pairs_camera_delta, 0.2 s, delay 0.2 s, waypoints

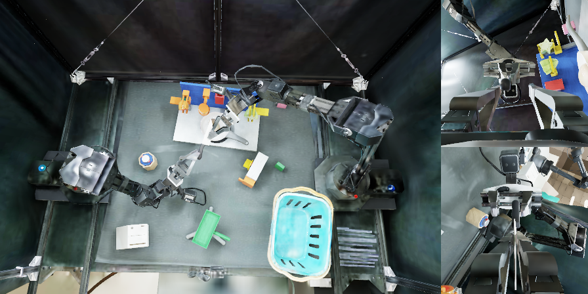R -33 -36 892, -75 64 13, 0 20 -98, 1. L -78 21 914, 76 -64 -9, -4 -18 98, 40. Camera 1043, 1 -30 -95

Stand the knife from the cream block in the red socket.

R: rotation rx=-0.1 ry=-0.7 rz=+0.0 grip=-1 | L: position x=-11 y=+15 z=-6 rotation rx=+1.0 ry=+1.2 rz=+0.6 grip=+1
